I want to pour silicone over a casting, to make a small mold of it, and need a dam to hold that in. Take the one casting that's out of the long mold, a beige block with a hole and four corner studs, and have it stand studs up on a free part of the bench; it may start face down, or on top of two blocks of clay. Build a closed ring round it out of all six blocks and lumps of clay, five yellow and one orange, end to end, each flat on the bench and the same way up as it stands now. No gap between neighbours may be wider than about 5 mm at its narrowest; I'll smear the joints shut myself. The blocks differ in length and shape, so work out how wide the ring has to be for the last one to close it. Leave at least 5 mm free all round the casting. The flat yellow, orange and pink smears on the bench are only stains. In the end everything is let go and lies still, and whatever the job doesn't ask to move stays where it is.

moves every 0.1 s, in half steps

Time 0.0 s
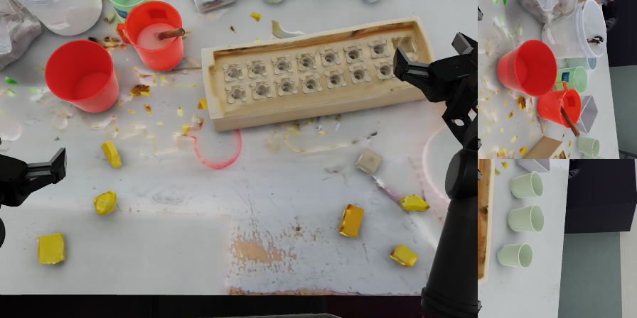C574 R582667358475530592597502526107e574660225 L417663310519557580597503474107e415654190

R491516475495490497494
R485534450490478492494
R487536452490480492500e551488458
R487536452490480492488e554484460
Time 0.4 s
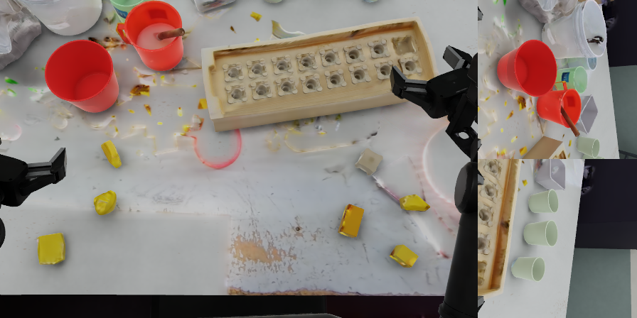C574 R579672350465536587592499538100e580659219 L417663310519557580597503474107e415654190

R483542442488476490488
R484540448488478492488
R484538448491478494488
R483540442490476492488
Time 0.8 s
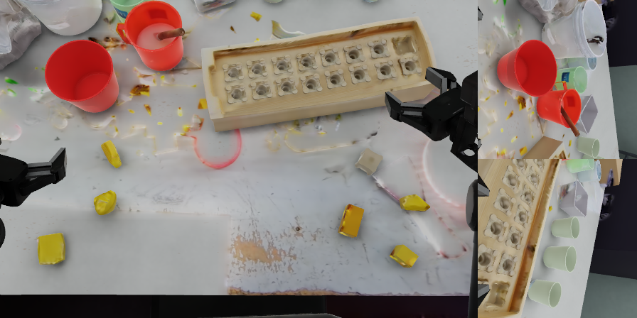C574 R576679339453544577585497553083e588656213 L417663310519557580597503474107e415654190

R486540448488480492488
R486538448488478492488
R481540442490474492488
R486540448490480492489
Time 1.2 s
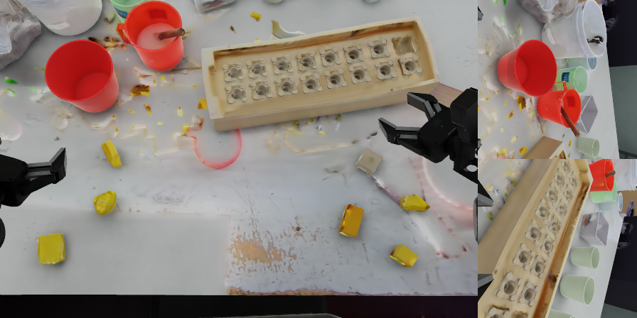C574 R573686329444552565574497567067e593652208 L417663310519557580597503474107e415654190

R486542448488480492494
R484538446488478492500
R489536451490480492500
R492524469493488495500
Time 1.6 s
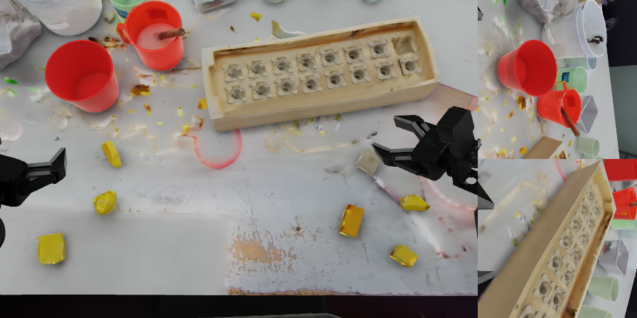C574 R570693319439559553564498576064e597649205 L417663310519557580597503474107e415654190

R493520475493490497500
R493518473495490497500
R495520474495490497500
R494518479495492497500
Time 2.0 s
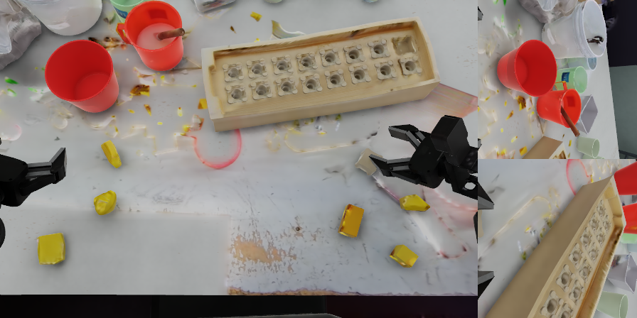C574 R569696315437561547559499581064e599648204 L417663310519557580597503474107e415654190

R497514482495494497500
R495510485498494498500
R496510487498494498500
R497512484495494497500
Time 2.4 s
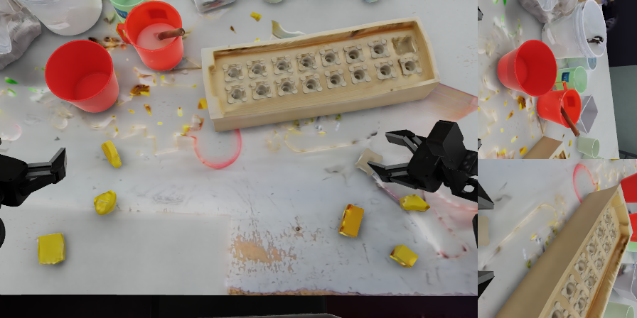C574 R568698312436563543556499583064e600647203 L417663310519557580597503474107e415654190

R497512484497494496500
R496508491
R497504494
R499502496
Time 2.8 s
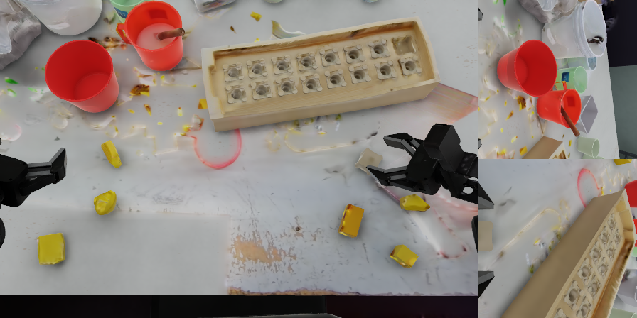C574 R567699311436564542554499584064e600647203 L417663310519557580597503474107e415654190

hold
hold
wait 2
R494516499
R488530500
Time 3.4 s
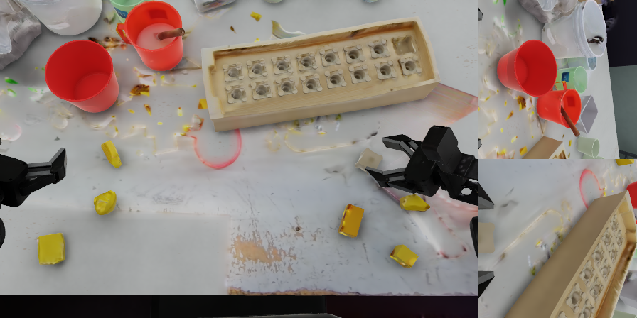C574 R567701310436565541554499584064e600647203 L417663310519557580597503474107e415654190

R490536500498500502495
R496532503498500502495
R501530504500500500492
R499530504500500500495
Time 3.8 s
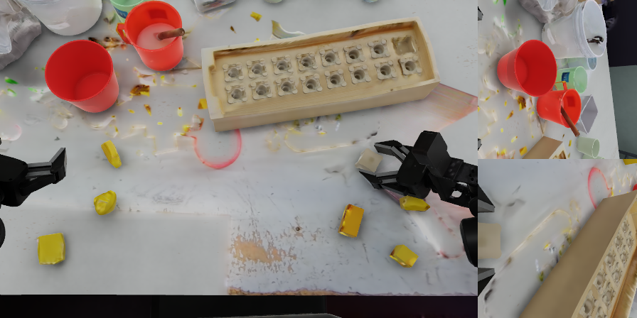C574 R566708310435564541553500585057e598649205 L417663310519557580597503474107e415654190

R498518502500502500488
R500506502500502500488
R500500502500500500488
R500500500500500500488
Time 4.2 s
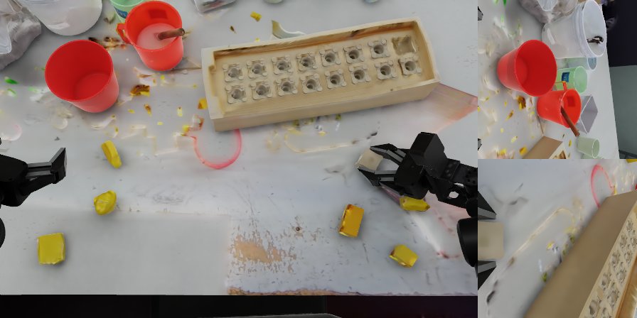C574 R566709310435564541554500584042e598649205 L417663310519557580597503474107e415654190

R500500502500500500488
R500500502500500500488
R500500502500500500488
R500500500500500500494
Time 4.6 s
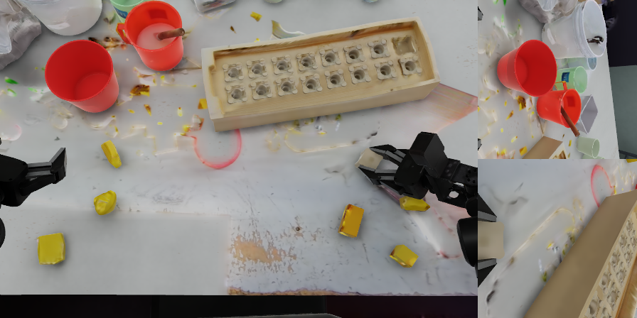C574 R566709310435564541554500584038e598649205 L417663310519557580597503474107e415654190

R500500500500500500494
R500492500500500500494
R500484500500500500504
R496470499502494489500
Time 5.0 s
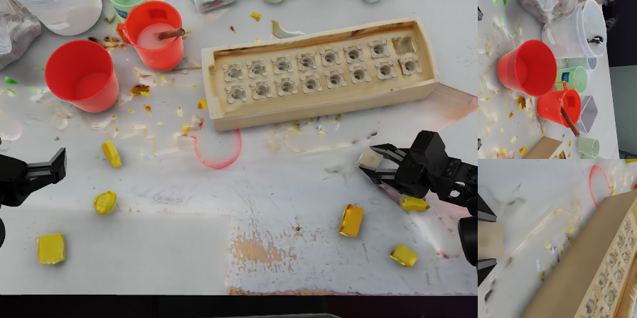C574 R566707310436566540553499585038e599648205 L417663310519557580597503474107e415654190

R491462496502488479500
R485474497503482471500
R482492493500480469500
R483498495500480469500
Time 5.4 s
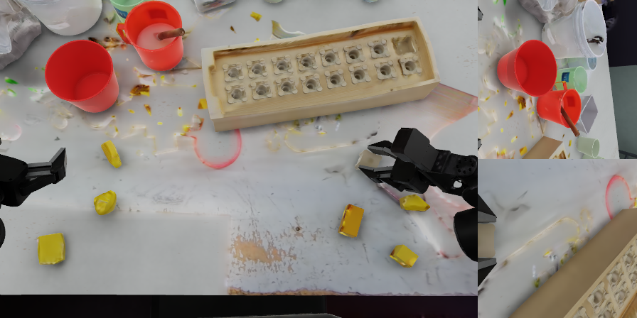C574 R565704310445576535543490590038e603645206 L417663310519557580597503474107e415654190

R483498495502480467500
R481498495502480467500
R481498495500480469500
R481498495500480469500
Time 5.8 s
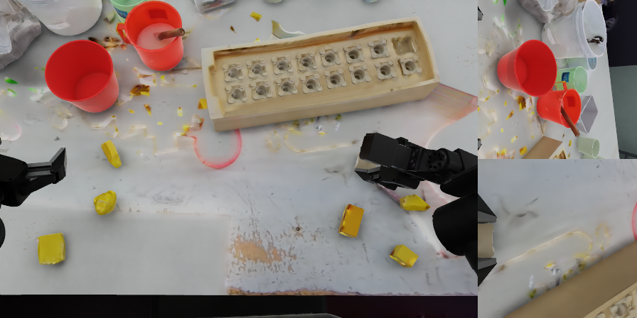C574 R562704309464589529525480595038e608641213 L417663310519557580597503474107e415654190

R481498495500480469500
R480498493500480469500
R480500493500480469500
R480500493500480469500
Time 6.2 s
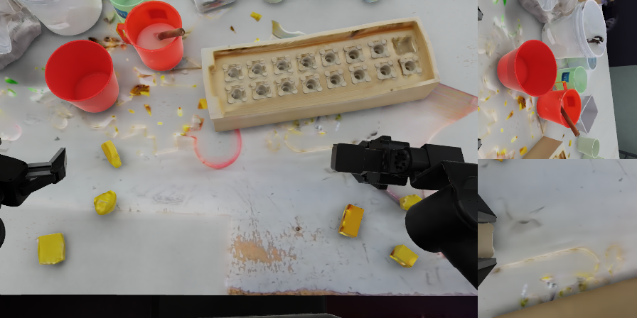C574 R560704308482595526506475597038e609640221 L417663310519557580597503474107e415654190

R481500495500480469500
R481500495500480469500
R481500495500480469500
R481498497502480469500
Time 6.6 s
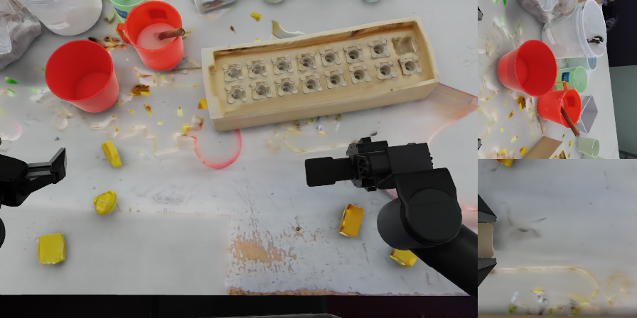C574 R557704307502597525487476596038e607640229 L417663310519557580597503474107e415654190

R481500497502480469500
R481500497500480469500
R483500497500480467500
R484500499500480467500
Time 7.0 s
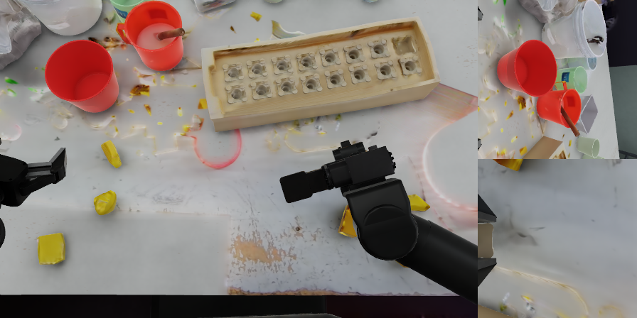C574 R555703306522594527468480593038e603642235 L417663310519557580597503474107e415654190

R481500497500480469500
R484500499500480469500
R485500497500482469500
R485500497502482469500
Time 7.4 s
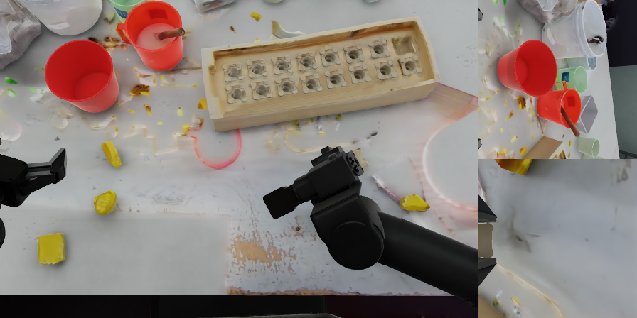C574 R553703306539586532452489587038e598645240 L417663310519557580597503474107e415654190

R483500497500480467500
R487508498500486476500
R490512502502492487500
R496516499500494490500
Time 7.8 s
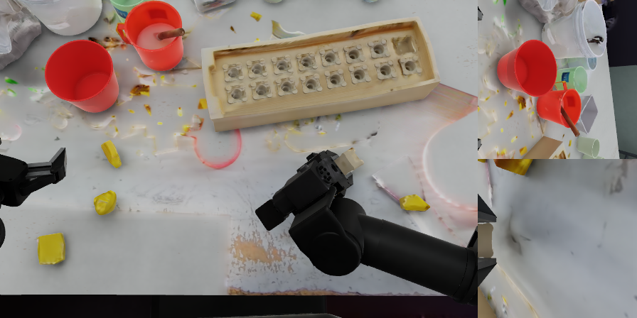C574 R551705305549579537443497582038e594646242 L417663310519557580597503474107e415654190

R496514499500494490500
R496514499500494490500
R496510499499496494500
R496506501
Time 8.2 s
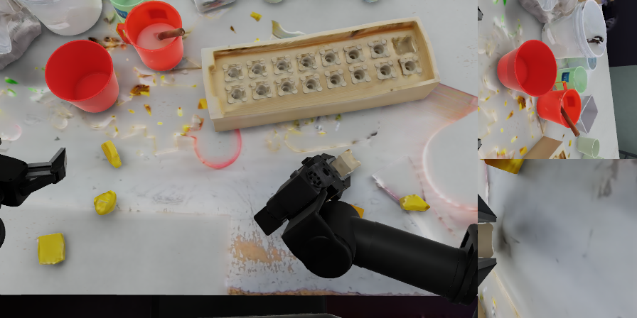C574 R550707305552577538441500581038e592648243 L417663310519557580597503474107e415654190

R498504500
Re496508489
Re496506489
hold
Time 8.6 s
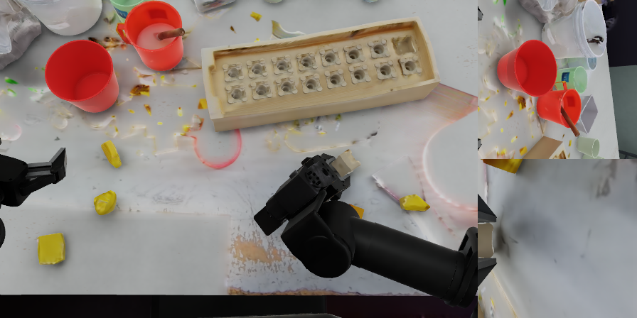C574 R550708305552576538441501580038e592648241 L417663310519557580597503474107e415654190

hold
hold
R489500496
R480500491
R482504489
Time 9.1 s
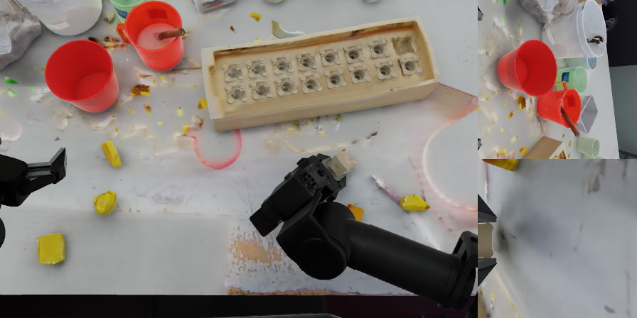C574 R548707304552576539440500580038e590650240 L417663310519557580597503474107e415654190

R487508486
R495508493
R497510494
R502510498
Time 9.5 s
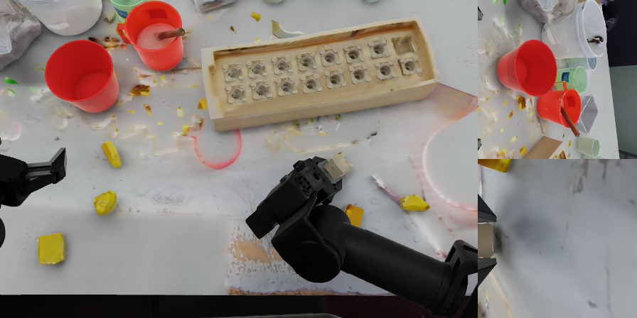C574 R546708304552576539440500580038e588652237 L417663310519557580597503474107e415654190

R501512496
R501510496498500500526e495508485
R501508496498500500526e496506487
R501502496500502500518
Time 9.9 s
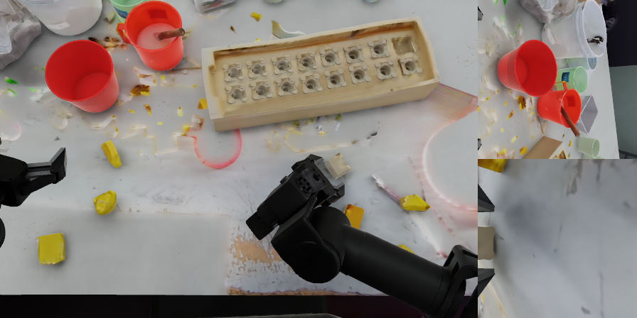C574 R546709303552577538440500580060e587653236 L417663310519557580597503474107e415654190

hold
hold
hold
hold
R502500500490500512500
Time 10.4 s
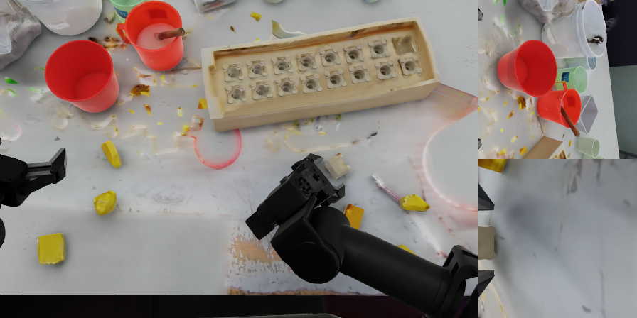C574 R546710303550578537441500580062e588653236 L417663310519557580597503474107e415654190

R502498502482500526500
R508488511483500530500
R508488511483500528500
R508486511483502528500
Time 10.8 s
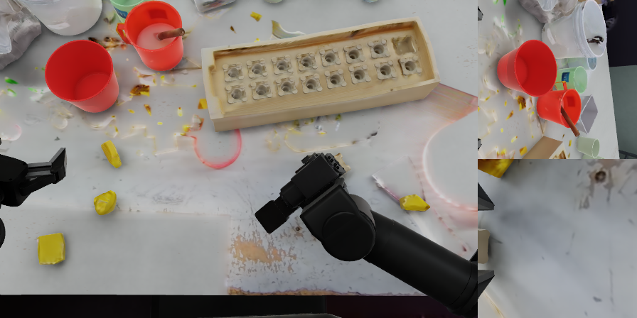C574 R547710302532592523441501580062e594649236 L417663310519557580597503474107e415654190

R506486511483502530500
R506486513483502530500
R508488513483502528500
R508488513483502528500
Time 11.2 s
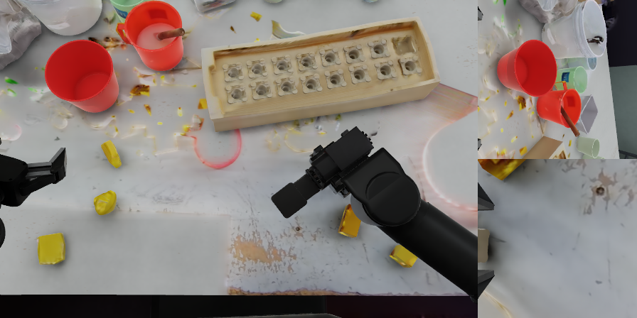C574 R546709302511599508441500581062e600645237 L417663310519557580597503474107e415654190

R510490512483502528500
R513488514483502528500
R512490512481502528500e523472516
R513490514483502528500e520474519
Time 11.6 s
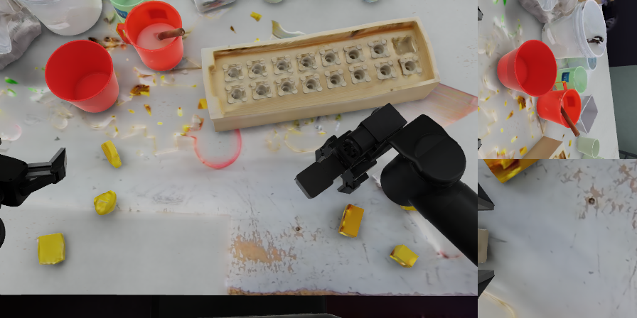C574 R547707303489599492441500581062e604641239 L417663310519557580597503474107e415654190

R513490514482502526500
R510490512481502528500
R510492512481504528500
R508492513483504528500
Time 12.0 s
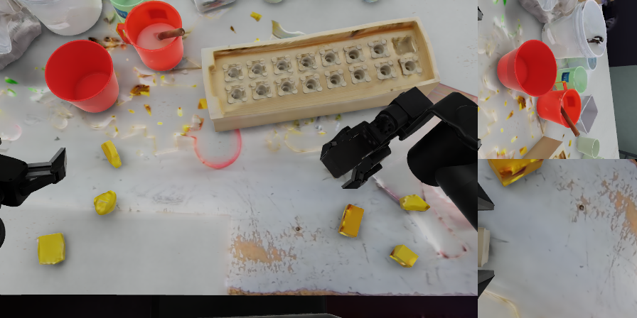C574 R548706303468592477442500582062e604639242 L417663310519557580597503474107e415654190

R508492511481502528500
R508492511481502528500
R508492513481502528500e486492535
R508492511481502528500e481492540
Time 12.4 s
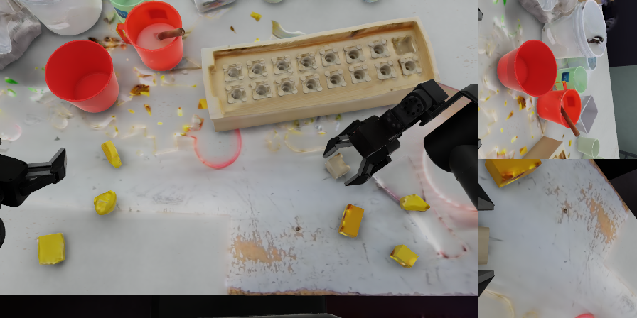C574 R549704304449578465443499582062e601639247 L417663310519557580597503474107e415654190

R510494510480502526500
R503498506488502514500
R501500506
R501498504
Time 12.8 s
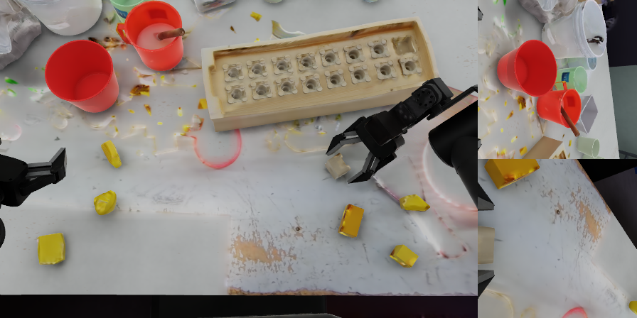C574 R550704305442571460444500583062e597639251 L417663310519557580597503474107e415654190

hold
hold
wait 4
R499510504500510500500
R498522511500520500500
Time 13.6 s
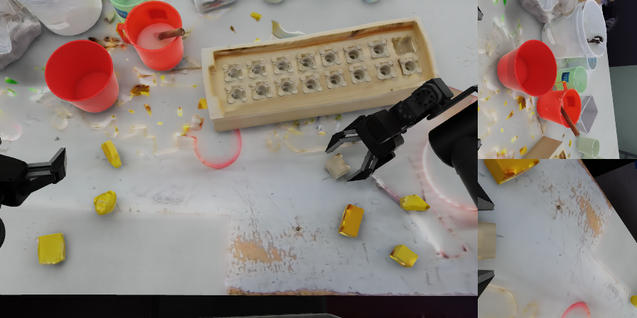C574 R549705306440571463447500585062e597639251 L417663310519557580597503474107e415654190

R501526504500514500494
R502524498500504500494
R500514498500502500488
R500504500500502500488e503494506
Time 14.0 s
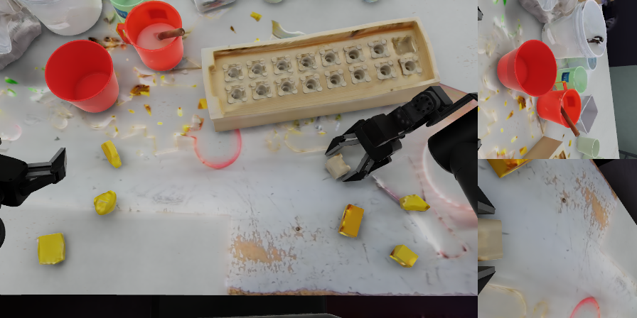C574 R549708306438571465451500587052e597640251 L417663310519557580597503474107e415654190

R500502500500500500488e505492505
R502500502500500500488
R500500502500500500488
R500500500500500500488
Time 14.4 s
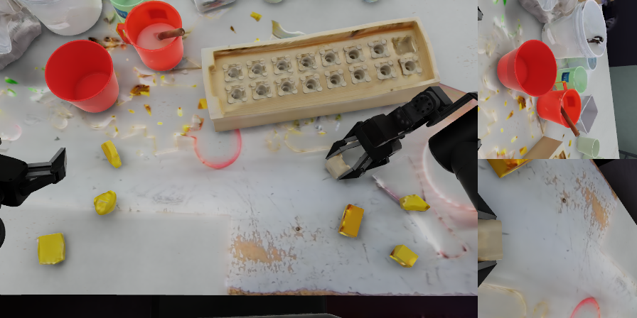C574 R549709306439571465451500587039e597639251 L417663310519557580597503474107e415654190

R500500500500500500488
R500500500500500500494
R500500500500500500494
R500500500500500500494
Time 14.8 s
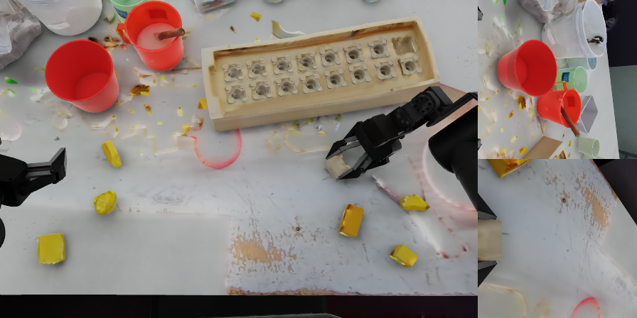C574 R549709306439571465451500587038e598639251 L417663310519557580597503474107e415654190

R500500500500500500504
R500492500
R500484500
R489474496510492498500
R478466492519486494500
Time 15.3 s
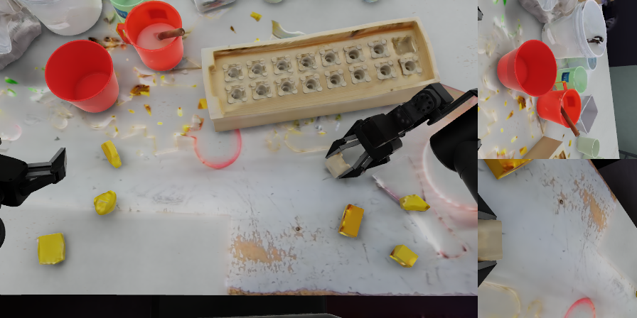C574 R548705306441573467448497585038e600638250 L417663310519557580597503474107e415654190

R470478491527482491500
R466494490529478491500
R463500486527478491500
R463500486529478491500
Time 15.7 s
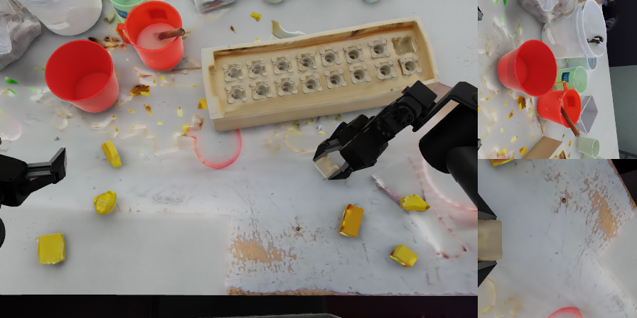C574 R541703305451584476435484575038e603637247 L417663310519557580597503474107e415654190

R465500486529478491500
R465500486529478491500
R465502486529478491500
R465500486527478493500
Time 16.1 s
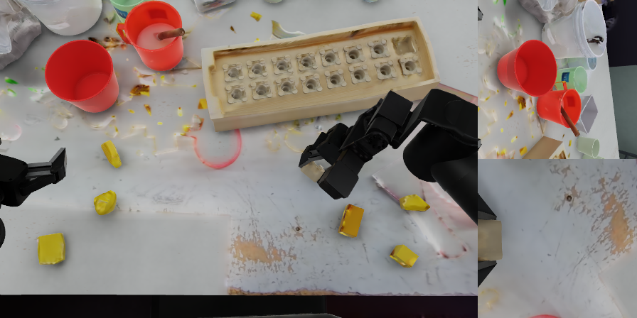C574 R535704303461591488423474559038e605637245 L417663310519557580597503474107e415654190

R463500486527478493500
R463500486529478491500
R463500484529478491500
R463500484527478491500
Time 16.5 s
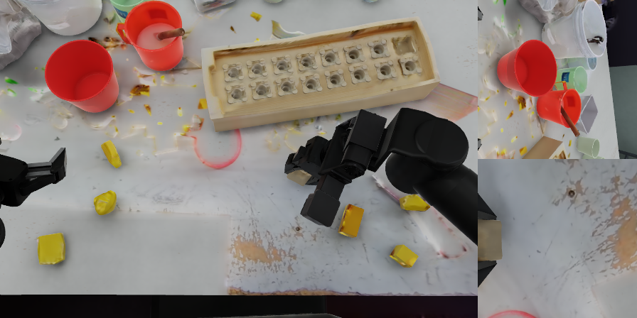C574 R528704302468595503413470539038e605638243 L417663310519557580597503474107e415654190

R463500486527480491500
R459500487529478493500
R459500485527478493500
R461500485527478491500
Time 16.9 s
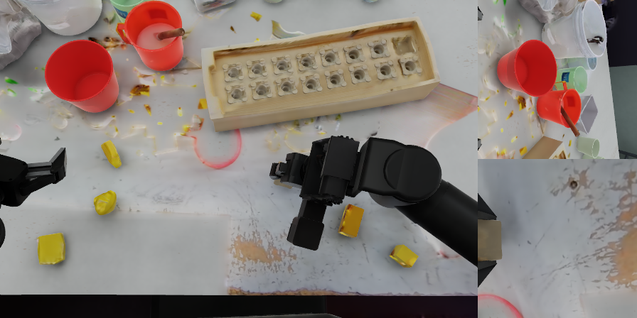C574 R522704301473595517407470522038e603639242 L417663310519557580597503474107e415654190

R461500485529478491500
R460500483527478493500
R460500483527478493500
R461500485527478491500
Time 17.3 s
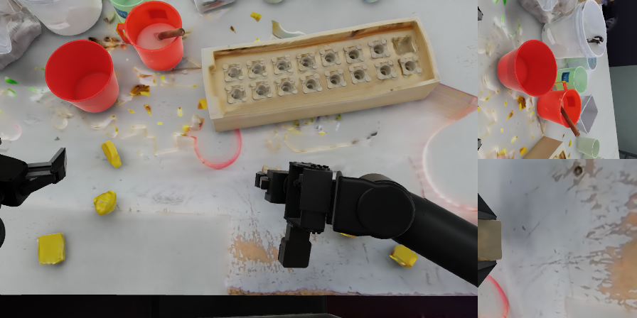C574 R514704299476590536403475498038e601642241 L417663310519557580597503474107e415654190

R458500483527478491500
R459500485527478491500
R460500483527478491500
R460500483527478491500
